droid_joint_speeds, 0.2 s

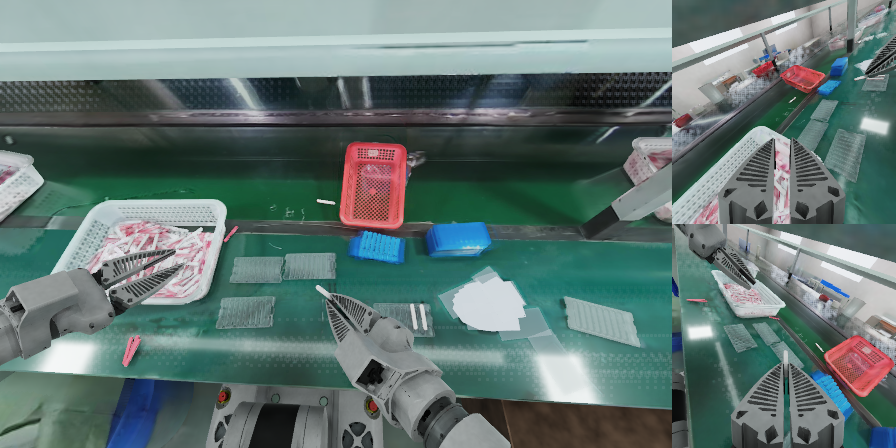R joints -101 -45 8 -140 6 -33 32, 468 -135 116, 66 53 -54, 74 -56 36, 6. L joints 96 60 -9 -131 -28 29 -18, 528 187 144, 72 -48 -51, -68 -64 -36, 26. Camera 332 -165 611, 53 6 -85, 5 -100 -4

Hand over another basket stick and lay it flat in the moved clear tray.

[-0.22, 0.45, 0.18, -0.26, 0.13, -0.60, -0.32, 1.00, -0.20, -0.40, -0.07, -0.16, -0.41, 0.82, 0.56, 0.78]
